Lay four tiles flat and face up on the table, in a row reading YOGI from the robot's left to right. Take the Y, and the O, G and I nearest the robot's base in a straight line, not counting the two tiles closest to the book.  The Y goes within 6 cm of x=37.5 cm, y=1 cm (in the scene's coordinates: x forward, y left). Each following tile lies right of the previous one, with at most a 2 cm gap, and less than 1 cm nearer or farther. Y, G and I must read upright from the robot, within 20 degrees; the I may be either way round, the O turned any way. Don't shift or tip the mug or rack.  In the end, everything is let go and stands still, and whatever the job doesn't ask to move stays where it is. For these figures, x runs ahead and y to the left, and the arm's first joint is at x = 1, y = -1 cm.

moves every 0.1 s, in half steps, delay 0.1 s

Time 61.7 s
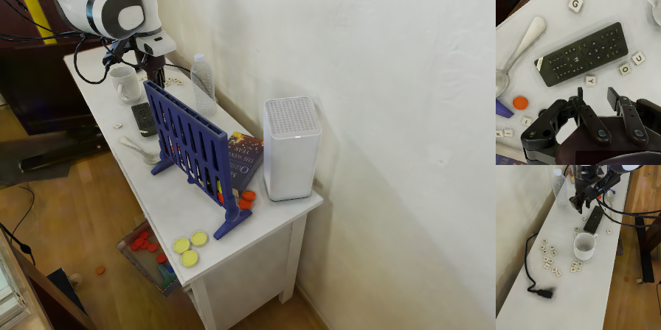C544 R429626448497600500496500600044e395475380

R498504501
hold
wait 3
R499516498500502500500
R501532497500504500500
R504544498
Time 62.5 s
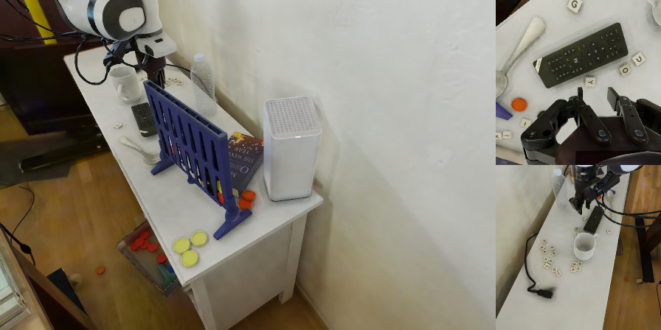C544 R428628448496600500496500600044e395476380

R505548502
R507538506
R506532508
R506526508
R506522508
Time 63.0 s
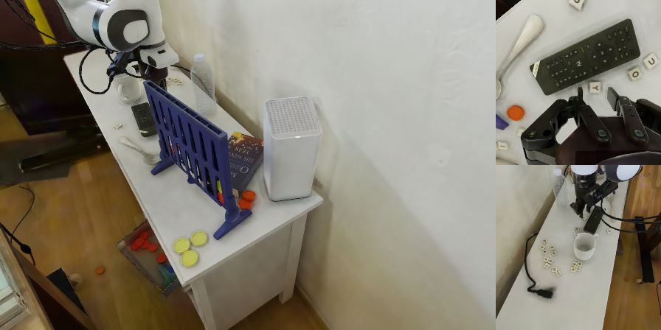C544 R428635447495600498497502600044e397481383

R506520508
R506520508
R505518507
R505516507
R505516507
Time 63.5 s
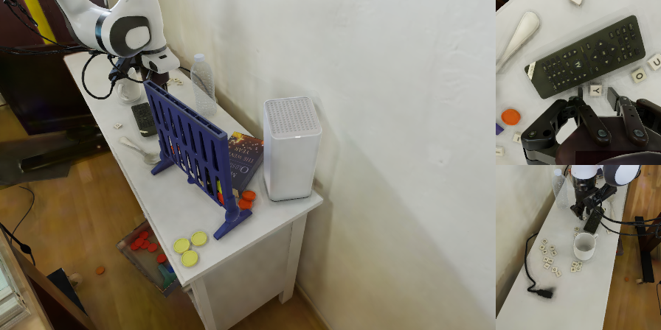C544 R428638447495600498497502600044e397483384

R505512507
R505508507
R505506507
R505504507
R504502505
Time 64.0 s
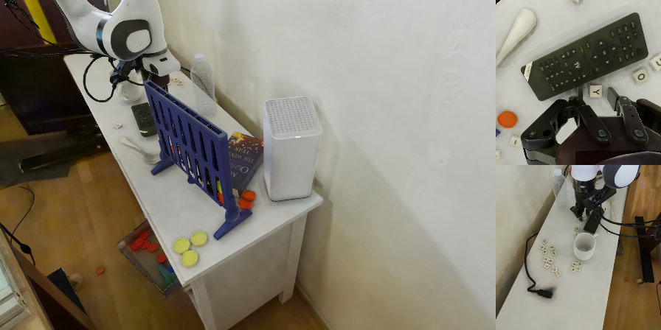C544 R428639448495600499497501600044e397484384

R503502503
hold
hold
hold
hold
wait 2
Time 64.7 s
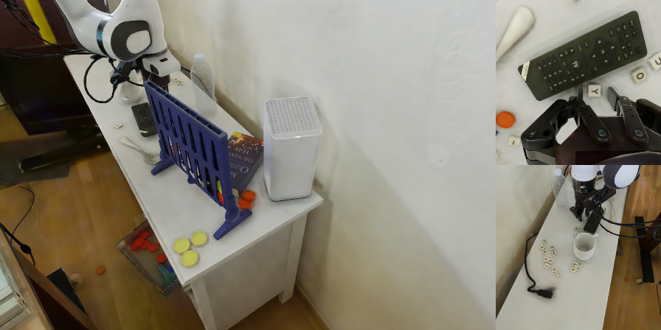C544 R429640448496600500497500600044e398485384

hold
hold
hold
hold
R499498498497502499460
R498498496497502499460
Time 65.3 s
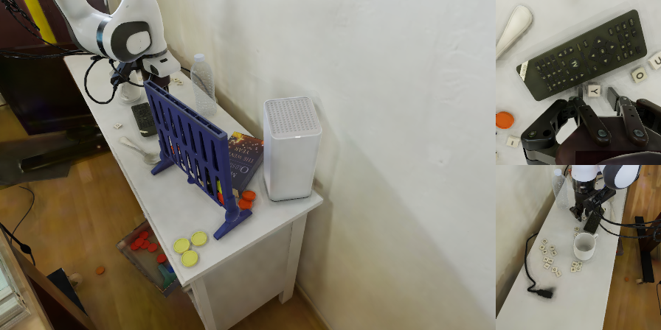C544 R429640449496600500497499600042e398485384

R498498496497502499460
R498500496497502499469
R497500497498500501478
R497500497498500501482
R497500497498500501482
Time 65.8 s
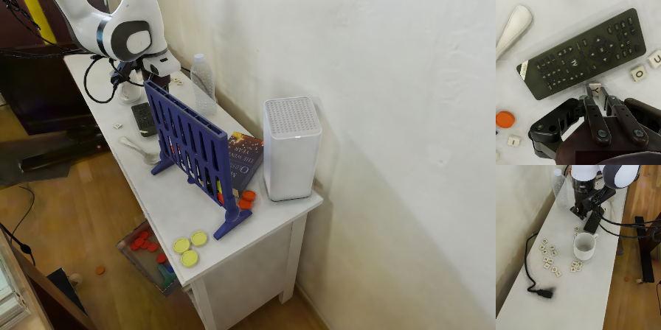C544 R429639448496600500498500600017e398485384

R497500497498500501482
R497500497
R497500497
R497500497
R497500497
R497500497
R497500497
R497500497
R497500497
R497500497
R497500497
R497500497
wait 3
R496482495
R497462493
R493426483
